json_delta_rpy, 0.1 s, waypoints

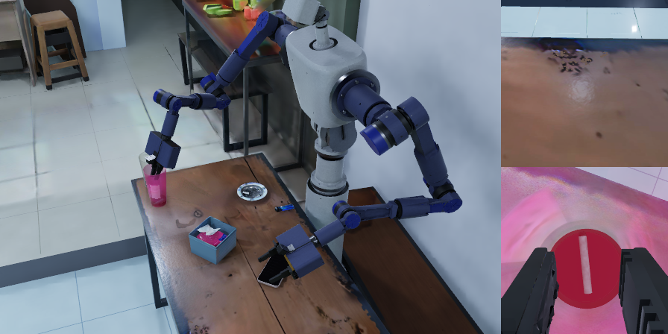R 574 -207 133, 39 14 -91, 35 -94 1, 19. L 369 425 171, 92 0 -38, 0 -100 0, 82. Camera 804 1474 1305, -28 -78 -56, -94 34 0

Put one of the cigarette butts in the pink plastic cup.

{"right": {"position": {"x": 1.2, "y": -0.5, "z": 66.5}, "grip": 0.25}, "left": {"position": {"x": 0.0, "y": -0.6, "z": -0.1}, "rotation": {"roll": 0.1, "pitch": -0.1, "yaw": 0.0}}}
